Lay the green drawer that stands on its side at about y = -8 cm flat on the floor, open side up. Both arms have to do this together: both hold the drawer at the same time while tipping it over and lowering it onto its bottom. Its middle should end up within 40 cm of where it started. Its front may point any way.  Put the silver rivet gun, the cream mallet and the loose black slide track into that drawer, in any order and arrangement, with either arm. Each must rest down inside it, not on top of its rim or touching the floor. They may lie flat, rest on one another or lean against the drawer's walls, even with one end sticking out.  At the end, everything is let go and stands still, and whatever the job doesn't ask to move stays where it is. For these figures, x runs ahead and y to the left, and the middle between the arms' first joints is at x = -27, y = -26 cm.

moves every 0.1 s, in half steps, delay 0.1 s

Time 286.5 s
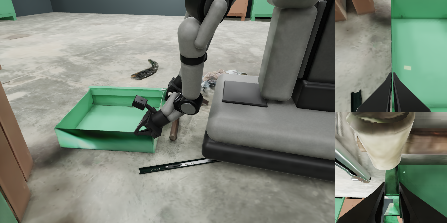C529 R495620492442581508491503400027e561504513 L470612407422561511511496599007e521506383

R502502496498500499515 L500500500500500500529
R511510488 L500500500500500500509
R514512487
R513512489
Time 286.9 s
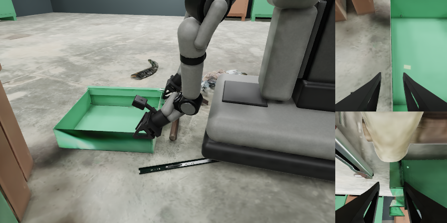C529 R494618495440580509489503401044e561503514 L470612407422561511511496599040e521506383

R510510489
R517494493 L500486500
R522480496 L500472500
R514442499 L500460500498516499500
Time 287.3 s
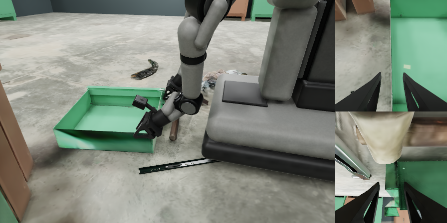C529 R495618492441581507490502400044e561502514 L470611407422562512511495599040e521504382

R500412513 L497454496496530498500
R493410517502522496500 L507458486497542494500
R496426516501542489500 L514460482497550494500
R503446506496550486505 L520470479494552495500
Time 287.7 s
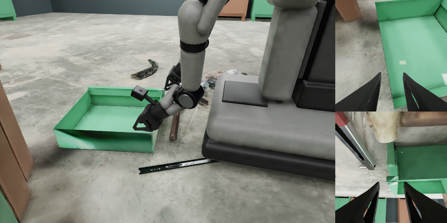C529 R496604493445582513480502402044e564491517 L472603408428563529534495594040e522495375

R503452504492552485505 L526480477494552495500
R501458512491552486506 L533490481495554493505
R501458512492552489500 L534496479493554492505
R505464512490552488500 L529502479492552494505
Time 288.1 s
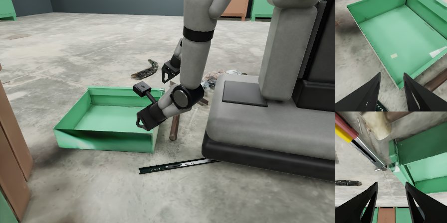C529 R497595493461589525446500416050e565486519 L478599406447567552567495574043e525488366

R502466513488552489500 L524504476490552497500
R499472520489554492505 L527508478490554497500
R503478524489554492505 L529510479491554495500e508504480
R508496524487552491505 L528512481490552497500e508508481
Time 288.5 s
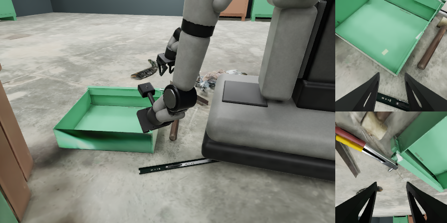C529 R495588495478593529419499442054e566485520 L483600403472570565590497543045e526486363

R504508527484552492500 L529514479490550497500
R503518529485554494505 L534518479490552497500
R506524532485556494500 L530514486492554498500
R508528527484554496500 L531516492491554500505e499520497
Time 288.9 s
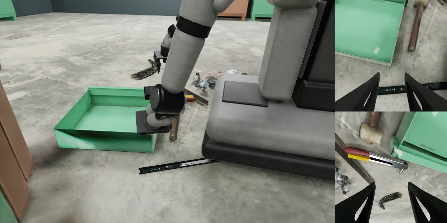C529 R494588499491597523403497476060e566489521 L487601398496575566600498508045e526488362

R507528526485554499500 L533518493491556500505e499522493
R506528523484554501505 L532518483491552500500
R504528522485554503505 L534522470490552502500
R505530525486554504505 L533518485492554503500
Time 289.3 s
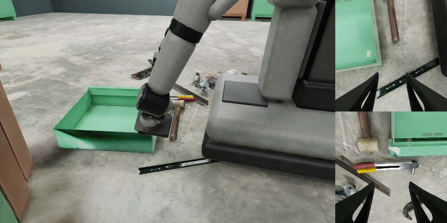C529 R494592503498599513401496514064e566496522 L493604396519579559595500470049e525492363

R508532524486554504500 L534518495493556501500e493522514
R508532524486554506500 L534520491492556503500e494522511
R506532523487552507500 L532520483493552505500
R508534524489552508504 L534524475493552505500
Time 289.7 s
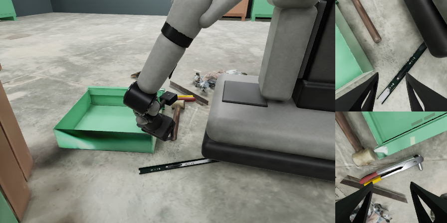C529 R493597506495600503414495550067e568505522 L498606394537582544576500435049e524496367

R508536523489554508505e527568501 L529522488496552507500
R509538521491554509500e530574498 L532524494497554505500
R512540515490552511500 L534524491497554505500
R512542511492550511500 L526526489498548508500e496510512
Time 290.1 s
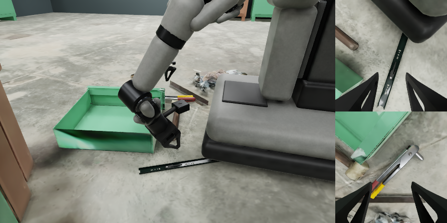C529 R492601512486599499440493580071e572517522 L505611390546586525547500412049e522499372

R507540508492550511500 L525528491499542506500e498510504
R507544504493550512500 L516526495500528504500
R506548505495550513500 L514526491498518504500
R509550500494546511500 L503516499501508503500
